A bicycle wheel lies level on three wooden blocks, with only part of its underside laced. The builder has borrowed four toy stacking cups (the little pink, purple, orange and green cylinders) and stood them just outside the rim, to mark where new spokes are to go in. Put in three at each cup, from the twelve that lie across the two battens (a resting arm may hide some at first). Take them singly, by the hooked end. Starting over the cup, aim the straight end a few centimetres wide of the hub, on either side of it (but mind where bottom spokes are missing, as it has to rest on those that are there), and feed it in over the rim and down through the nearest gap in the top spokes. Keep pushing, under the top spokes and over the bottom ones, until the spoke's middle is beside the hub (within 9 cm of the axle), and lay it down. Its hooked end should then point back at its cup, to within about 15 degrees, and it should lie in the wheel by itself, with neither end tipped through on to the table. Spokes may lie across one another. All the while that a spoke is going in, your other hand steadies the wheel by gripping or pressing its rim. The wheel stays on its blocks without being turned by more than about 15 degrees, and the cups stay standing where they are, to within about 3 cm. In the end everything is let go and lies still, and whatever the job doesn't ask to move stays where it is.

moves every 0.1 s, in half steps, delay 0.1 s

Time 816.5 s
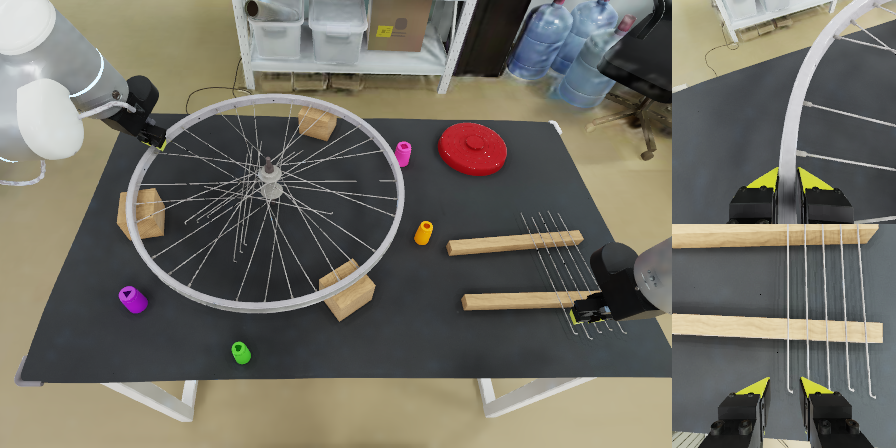C555 R618663316498599512599500511025e657534209 L405660412512594532593500464014e372556281

R507506492
R504504496
R503502496
hold
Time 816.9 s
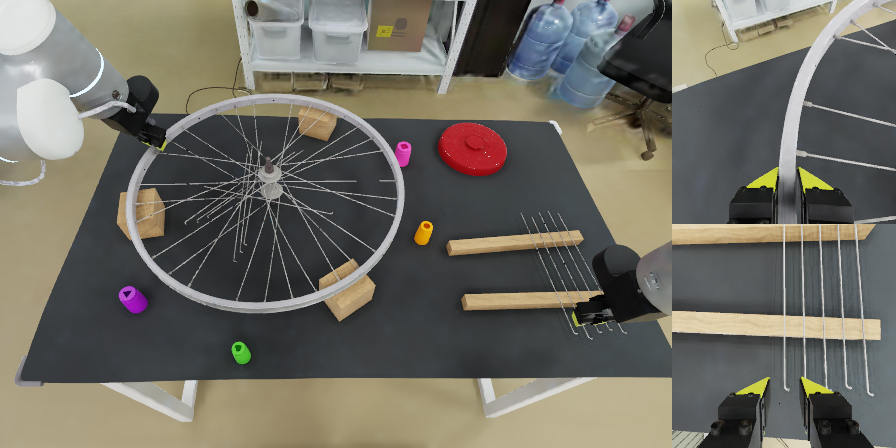C555 R619663315499599511599500510025e658534209 L405660412512594532593500464014e372556281

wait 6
R500516504499500498486
R499530507499500498486
R495534507500500504492
R496530504
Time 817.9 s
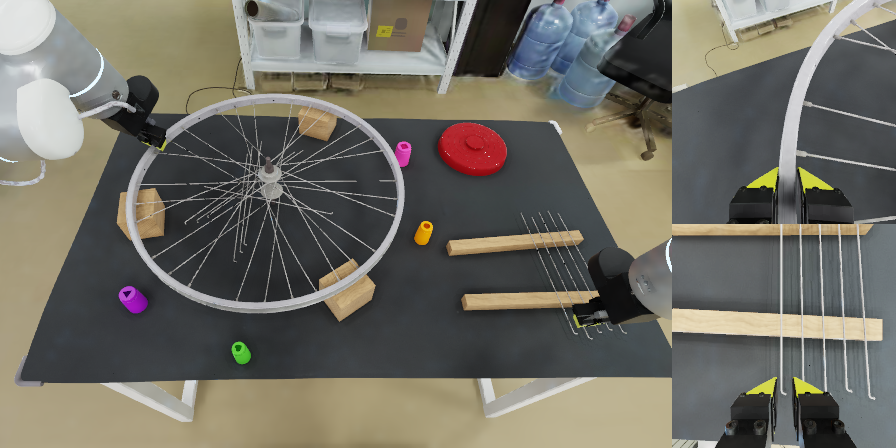C555 R619667316500599511599499511012e662538211 L405660412512594532593500464014e372556281

R497524504
R499520503
R499516503
R499514503
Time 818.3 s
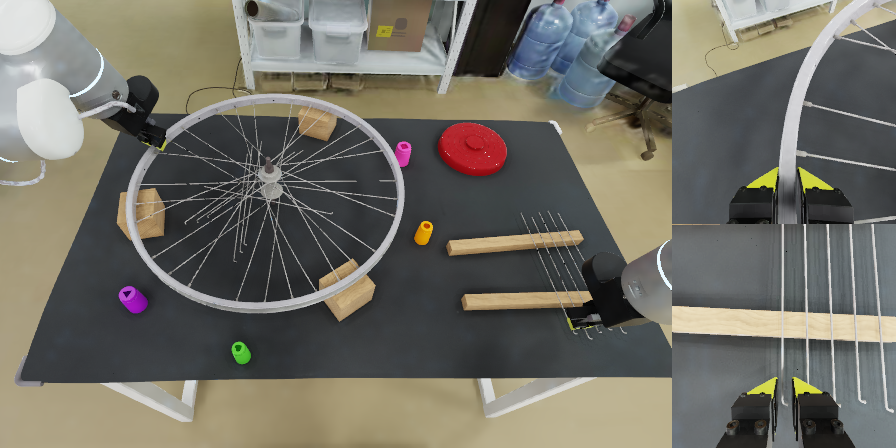C555 R619671316499599511599499511012e666543212 L405660412512594532593500464014e372556281

R498512501
R498510501
R497508504
R497502504498500501488
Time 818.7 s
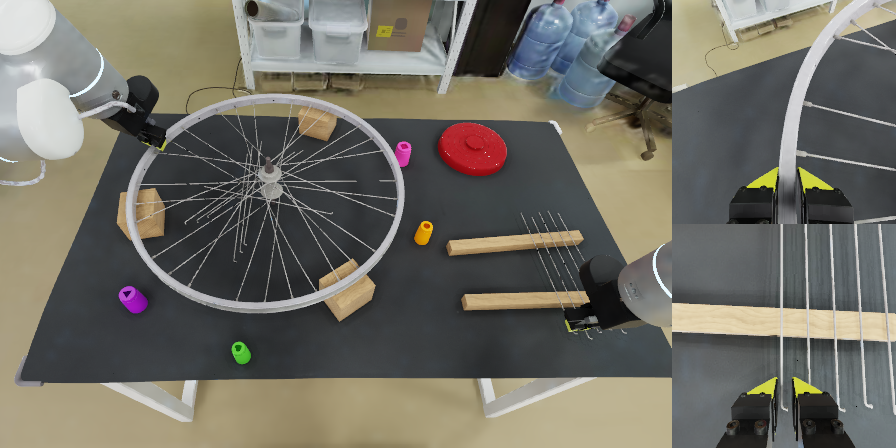C555 R619673316499599511599499511012e667545213 L405660412512594532593500464014e372556281

R497496504500500500488
R496492506
R497496504
hold
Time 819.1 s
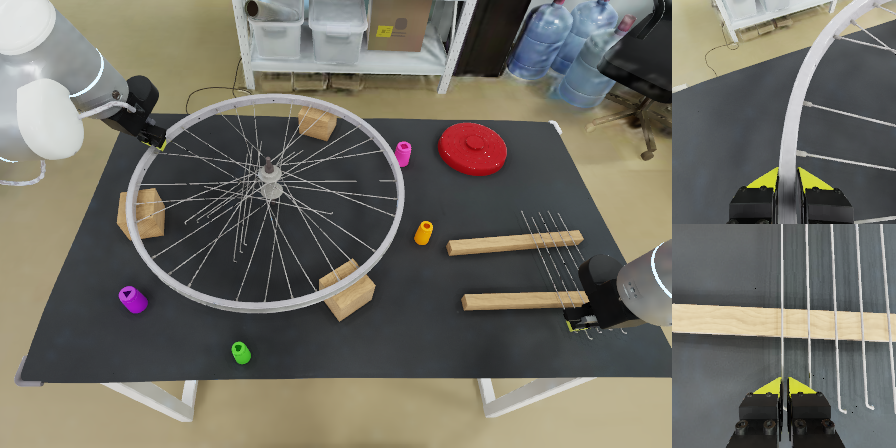C555 R619673316499599510599499510004e667544213 L405660412512594532593500464014e372556281

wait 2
R498484501
R498470501
R495454509
R491446513
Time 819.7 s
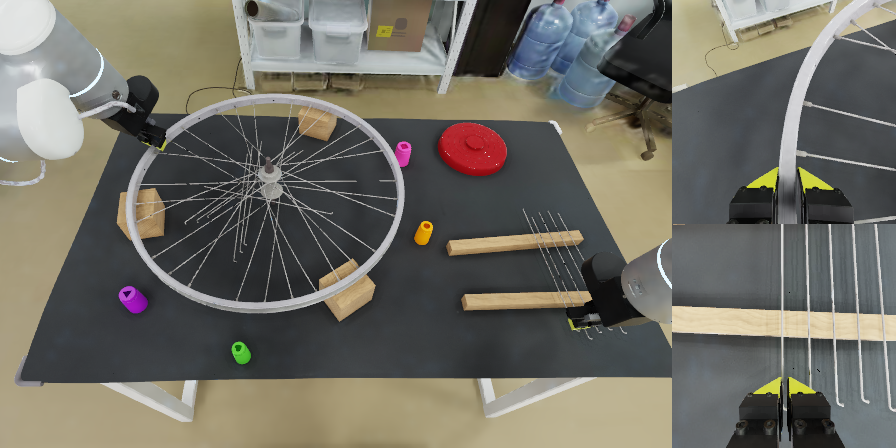C555 R618669316498600510600501510004e666543212 L405660412512594532593500464014e372556281

R465432537500492500497
R443418560498484501497
R426418572500472509497
R427428570500464513497
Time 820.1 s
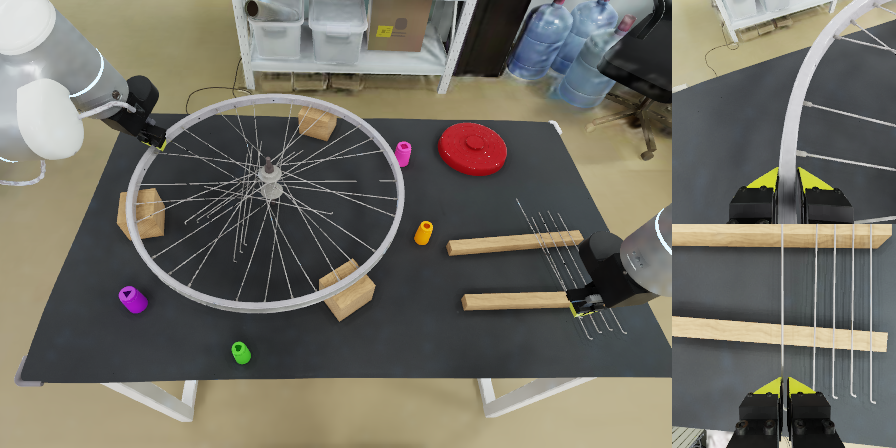C555 R611657322498600504598501520004e669547215 L405660412512594532593500464014e372556281

R439442557497462513497
R445448552495462513497
R450454547495464512497
R452458544495466512497
